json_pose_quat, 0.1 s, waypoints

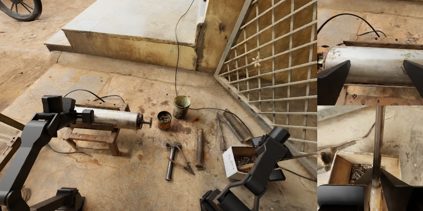R 166 -577 155, 3 -53 -85, -100 -5 0, 10. L 346 302 272, 75 -2 -66, -3 -100 0, 86. Camera -68 -68 863, 62 0 -78, 1 -100 1
{"right": {"position": [0.166, -0.577, 0.155], "rotation": [0.189, 0.695, -0.664, 0.201], "gripper": 0.010}, "left": {"position": [0.346, 0.302, 0.272], "rotation": [0.007, 0.910, -0.013, 0.414], "gripper": 0.086}}

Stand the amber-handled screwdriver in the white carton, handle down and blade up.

{"right": {"position": [0.164, -0.575, 0.136], "rotation": [0.189, 0.690, -0.668, 0.202], "gripper": 0.000}, "left": {"rotation": [0.008, 0.910, -0.013, 0.414]}}
